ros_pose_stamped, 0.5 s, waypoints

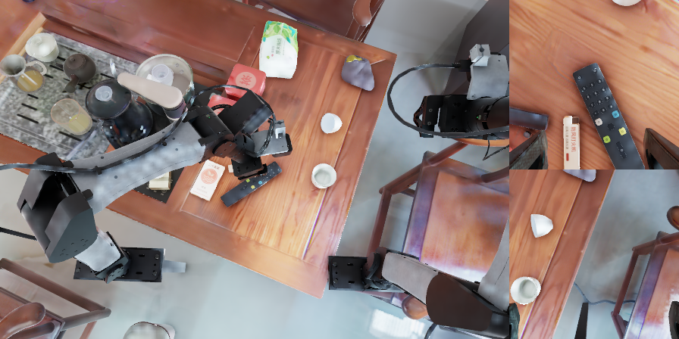R 273 -353 316, 47 -1 -88, 2 -100 2, 98. L 247 -22 121, 10 -41 -91, -97 -24 0, 63. Camera -6 -11 819, 31 0 -95, 4 -100 1
right_pose: {position: {x: 0.2728, y: -0.3527, z: 0.3161}, orientation: {x: 0.970, y: 0.014, z: 0.241, w: 0.006}}
right_gripper: {position: 0.0982}
left_pose: {position: {x: 0.2467, y: -0.0216, z: 0.1206}, orientation: {x: 0.768, y: -0.603, z: 0.167, w: 0.134}}
left_gripper: {position: 0.0634}

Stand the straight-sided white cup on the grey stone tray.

right_pose: {position: {x: 0.2728, y: -0.3526, z: 0.3162}, orientation: {x: 0.970, y: 0.014, z: 0.241, w: 0.006}}
left_pose: {position: {x: 0.2349, y: -0.1692, z: 0.1011}, orientation: {x: 0.837, y: -0.520, z: 0.141, w: 0.089}}
left_gripper: {position: 0.0905}
